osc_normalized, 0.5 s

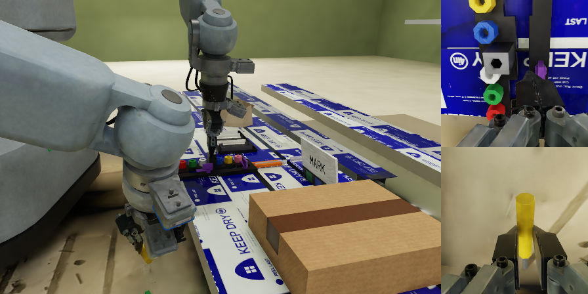R 241 -206 65, -21 40 -89, -84 -54 -4, 13. L 360 87 136, -5 12 -99, 24 -96 -13, 0. Camera 379 -722 448, 1 94 -34, 100 -1 0

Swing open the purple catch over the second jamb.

[-0.005, 0.070, 0.358, 0.053, -0.411, 0.400, 1.00, 0.431, 0.143, -0.025, -0.082, -0.021, 0.000, 1.00]
